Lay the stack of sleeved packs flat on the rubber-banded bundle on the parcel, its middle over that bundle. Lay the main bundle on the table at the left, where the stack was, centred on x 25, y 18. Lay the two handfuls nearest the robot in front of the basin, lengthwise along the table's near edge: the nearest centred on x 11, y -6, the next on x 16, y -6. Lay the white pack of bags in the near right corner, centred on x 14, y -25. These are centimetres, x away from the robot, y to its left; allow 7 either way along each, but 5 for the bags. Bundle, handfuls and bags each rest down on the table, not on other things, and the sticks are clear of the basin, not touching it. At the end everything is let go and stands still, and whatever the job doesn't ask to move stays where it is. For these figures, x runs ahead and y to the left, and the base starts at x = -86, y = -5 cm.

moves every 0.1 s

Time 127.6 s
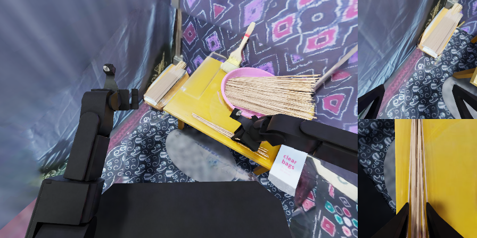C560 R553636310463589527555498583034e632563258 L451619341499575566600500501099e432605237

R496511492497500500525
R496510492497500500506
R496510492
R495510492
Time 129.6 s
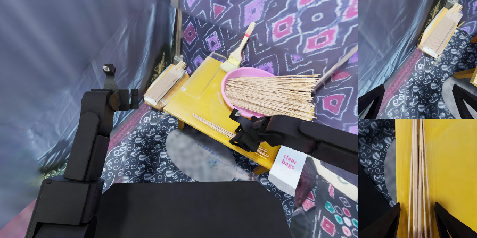C560 R553637309463589526556499583048e631564258 L451619341499575566600500501099e432605237

R497507494
R498506495
R500503497
hold
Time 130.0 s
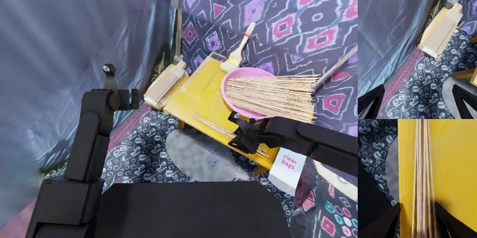C560 R552638308463589525555500583048e631564258 L451619341499575566600500501099e432605237

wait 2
R500493501
R502486502
R505471507501499500500
R508459511501499499500
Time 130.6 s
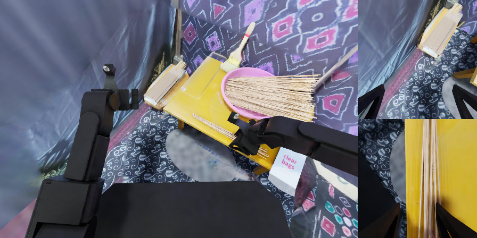C560 R553636306464591520555503584048e632563258 L451619341499575566600500501099e432605237

R519447521502499496496
R523443525501499495500
R529447529501499493493
R534453531500498492495
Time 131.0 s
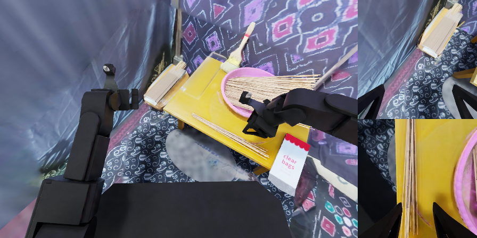C560 R561619312471595514552503586042e636553261 L451619341499575566600500501099e432605237

R536466532500499494494
R539478534501502494500
R541486529499503494500
R539488529500502495500
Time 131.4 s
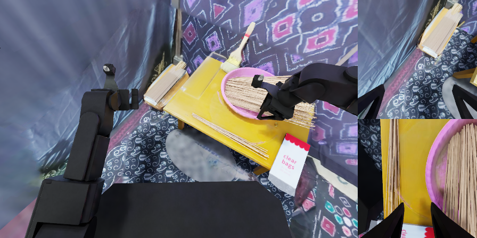C560 R571612321477597510549502587037e637546263 L451619341499575566600500501099e432605237

R541489532501503495500e502491503
R540491529500503495500e501492504
R535496529500503496495
R531498527500502497495
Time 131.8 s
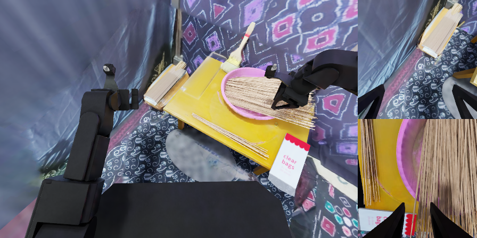C560 R585612330483598509549501587034e637544265 L451619341499575566600500501099e432605237

R519499520
R510506513
R504510509501500499500
R504512508
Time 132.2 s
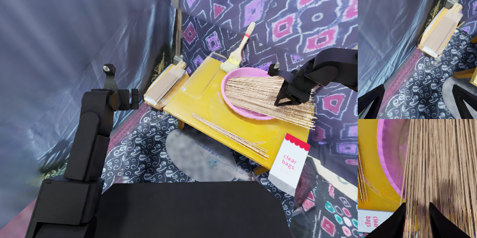C560 R589614333484598509551501586033e636544267 L451619341499575566600500501099e432605237

R501506505
R502505503
R501506502
R501508500
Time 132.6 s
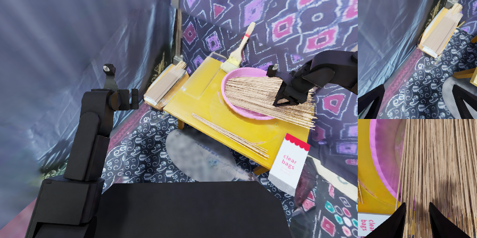C560 R590617335484598509551500586033e635546268 L451619341499575566600500501099e432605237

R499509500
R499507500
R499507501
R500507500
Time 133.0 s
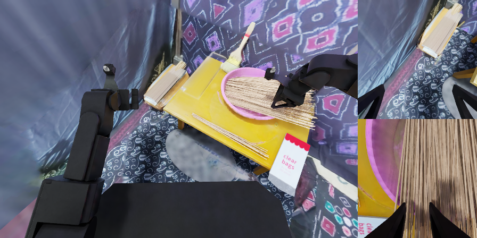C560 R590620335484598509551500586033e634547268 L451619341499575566600500501099e432605237

R500505500
R500503500
hold
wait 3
R499501500500500500495
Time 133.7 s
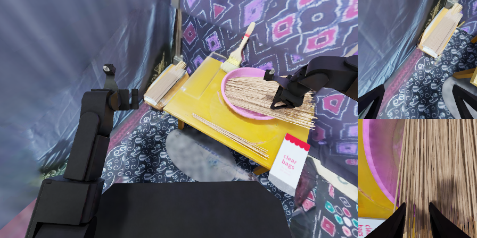C560 R590621335484598509551500586032e634547268 L451619341499575566600500501099e432605237

R500503500500500500495
R500505500500500500495
R500506499
R500506499
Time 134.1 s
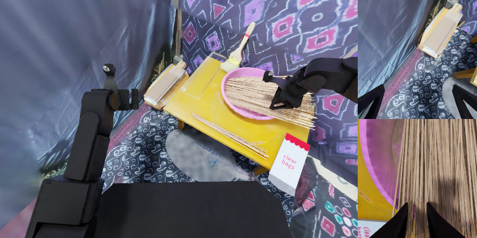C560 R589623335484598509551500586026e634548269 L451619341499575566600500501099e432605237

R500506500
R501506500
R500506500
R500504499
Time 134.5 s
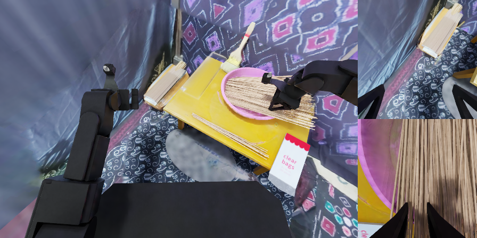C560 R590625335484598509551500586026e633549269 L451619341499575566600500501099e432605237

hold
hold
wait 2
R500500500500500500495
R500500500500500500495
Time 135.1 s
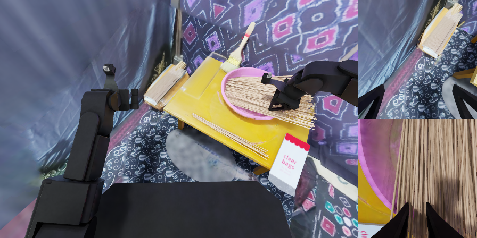C560 R589625335484598509551500586023e633549269 L451619341499575566600500501099e432605237

R500500500500500500492
R500500500500500500492
R500500500500500500492
R500500500500500500493
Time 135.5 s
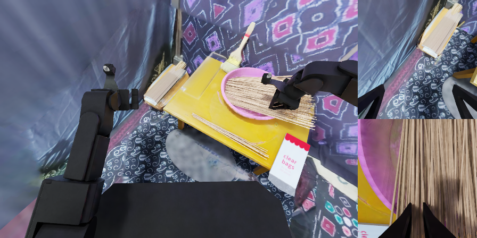C560 R589625335484598509551500586015e633549269 L451619341499575566600500501099e432605237

R501500500500500500494
R500500500500500500495
R501500500500500500506
R500494500
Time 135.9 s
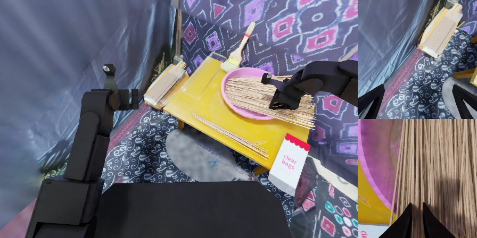C560 R589625335484598509551500586014e633549269 L451619341499575566600500501099e432605237

R501489500
R501477501502500503500
R500466502505500506500
R504460503507500507500
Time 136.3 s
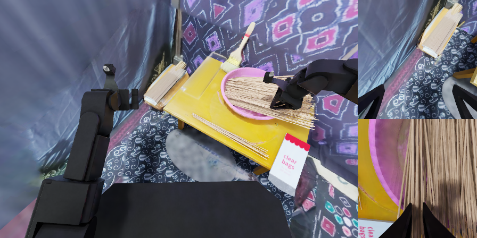C560 R589621333480598509550502586014e635547267 L451619341499575566600500501099e432605237

R504457506507500507500
R503469506505500504500
R502480507504500501500
R502488504
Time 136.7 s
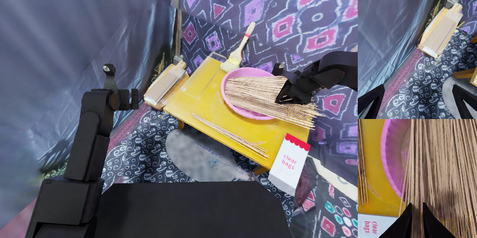C560 R589615333476596512550502586014e637544265 L451619341499575566600500501099e432605237

R502489504
R502489504
R502489504
R502489504
R502489504
R503490504
R503493503
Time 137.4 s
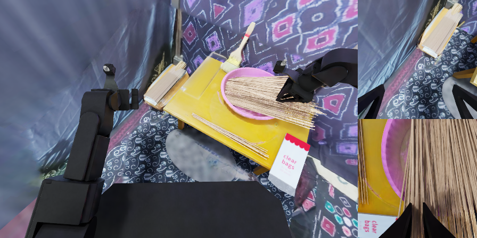C560 R589612334475596514550500587014e637543264 L451619341499575566600500501099e432605237

R501496501
hold
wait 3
R489500494502501502500
R478502488503502504500
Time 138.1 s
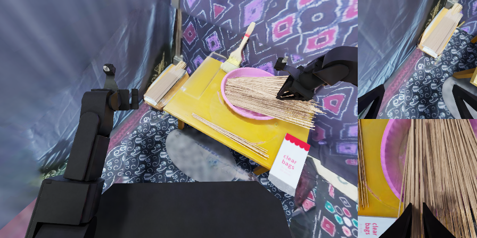C560 R587610335474595518553499585014e638543263 L451619341499575566600500501099e432605237

R468508478502500505500
R464515472500500504500
R468512475500499503500
R469513477500498503500
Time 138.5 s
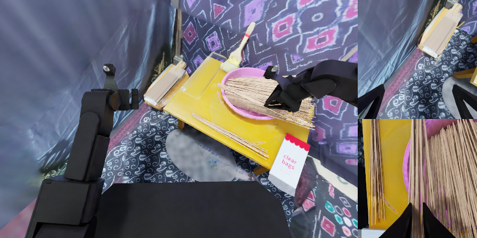C560 R576613328469593521555499584014e638546260 L451619341499575566600500501099e432605237

R469517478501500503500
R466520476
R464526475498497503500
R464530478499497503500
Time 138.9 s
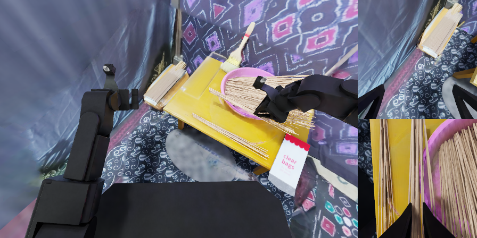C560 R568618323468592525557498582014e637551259 L451619341499575566600500501099e432605237

R473529480498498502500
R479532479497498501500
R484530486
R485529486497498501500
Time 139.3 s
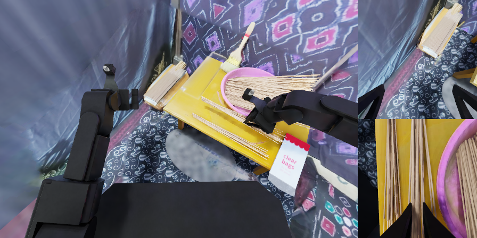C560 R562626319467591524556498583014e635557259 L451619341499575566600500501099e432605237

R489528488497499500500e490520498
R496526492e492518497
R495525492497500501500
R497517497
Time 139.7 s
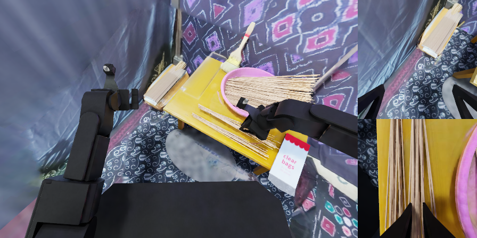C560 R560632316466591523555499584014e633561259 L451619341499575566600500501099e432605237

R498515497
R497516496
R495518494
R495517493
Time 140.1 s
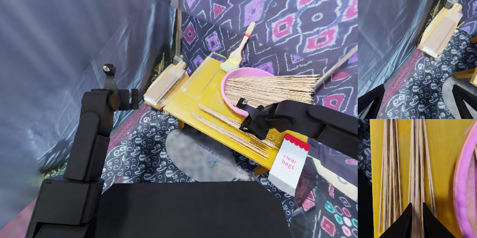C560 R561634317466591524555499583014e632562259 L451619341499575566600500501099e432605237

R495516493
R496516494
R496515493
R495514493
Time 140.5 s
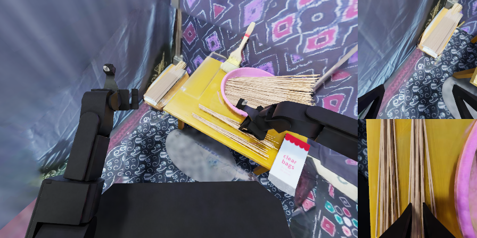C560 R561636318466591524556499583014e632562259 L451619341499575566600500501099e432605237

R496512493498500500522
R495512493498500500522
R495511492498499500514
R495511493
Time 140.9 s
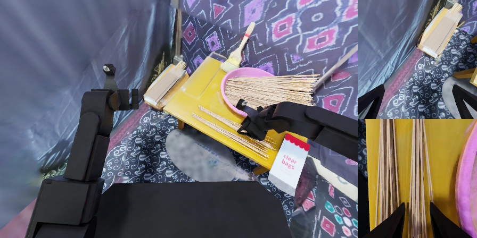C560 R561636318466591524556499583035e631563259 L451619341499575566600500501099e432605237

R495511493
R495511493
R495511493
R495511493
R495511493
R497508494
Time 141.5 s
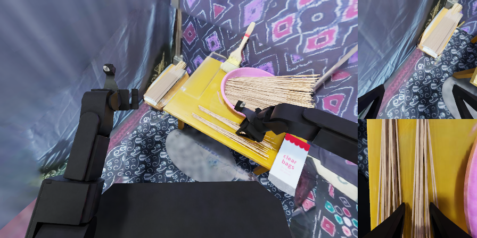C560 R560638317466591523555500583035e631564259 L451619341499575566600500501099e432605237

R499505496
R500502499
hold
hold
R500502499
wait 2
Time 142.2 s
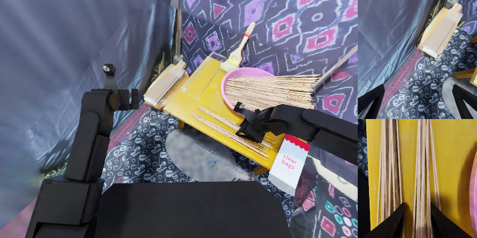C560 R560639316466591522555500583035e631564259 L451619341499575566600500501099e432605237

hold
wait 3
R501492501
R501484501
R502470503
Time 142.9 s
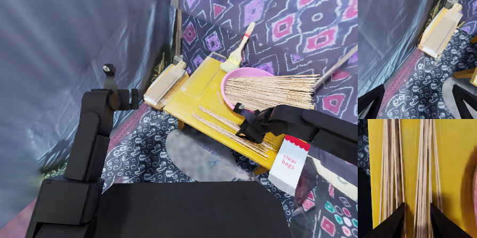C560 R559638314467592520555501584035e631563259 L451619341499575566600500501099e432605237

R501459505501499500500
R511450517502498497507
R515446527503498495507
R521450536502496492515
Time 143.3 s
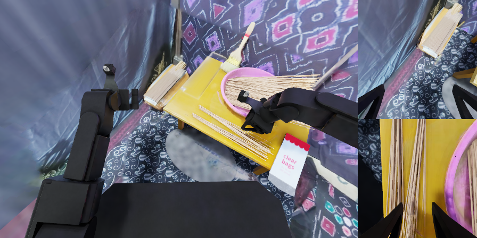C560 R562624318471595516551501586043e633557262 L451619341499575566600500501099e432605237

R525456539500494489512
R529468544501497490517
R527479542501499492511
R522487534498498493506
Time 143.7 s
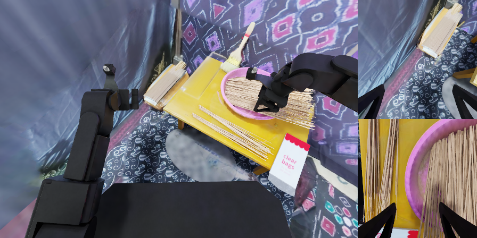C560 R572614331483598513544495590061e632550270 L451619341499575566600500501099e432605237

R520489535498498494508
R523488539500499495508
R525490538500500495505
R518492526500502496500
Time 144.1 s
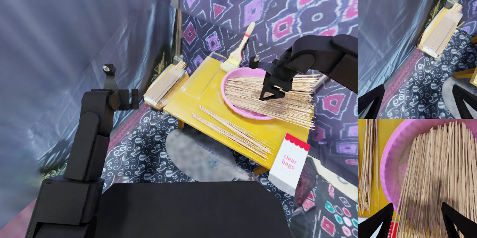C560 R579611343489599510540495592068e628547278 L451619341499575566600500501099e432605237

R516492526500501496507
R519492529499498496507
R523490538500500495500e484481527
R517489529501502497500e490483518
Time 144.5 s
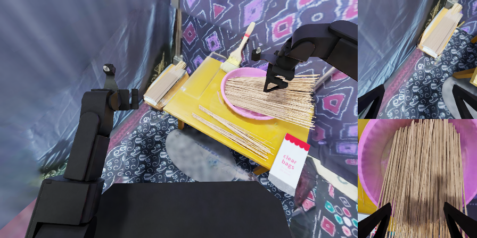C560 R584610353494600508537495593074e623544285 L451619341499575566600500501099e432605237

R520493526501501496506
R522497528500499496506
R519496530499501496500
R516497529501501497500
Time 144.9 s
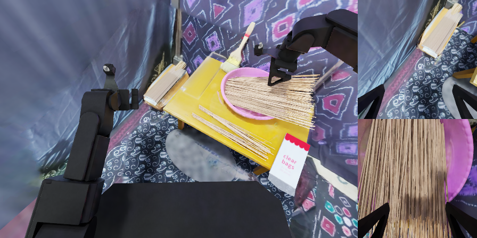C560 R590612361499600507533494594080e616541292 L451619341499575566600500501099e432605237

R516505524501501497500
R512505513499502498500
R507505508
R504506508
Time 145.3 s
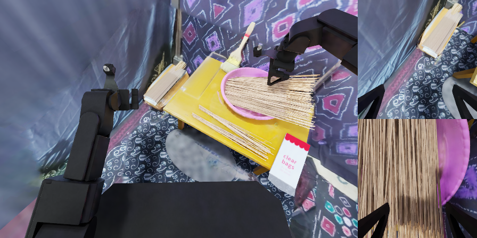C560 R594617365501600506533494594080e610540297 L451619341499575566600500501099e432605237

R504507506
R501503504
R500502504
R502503503
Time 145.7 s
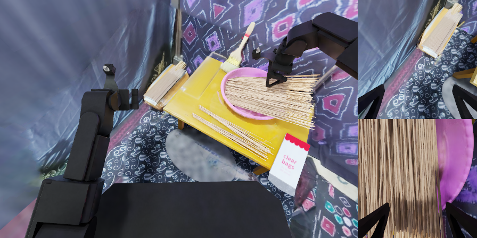C560 R594620366501600506534494594080e608541298 L451619341499575566600500501099e432605237

R501504503
R500505502
R500504501
R500505501
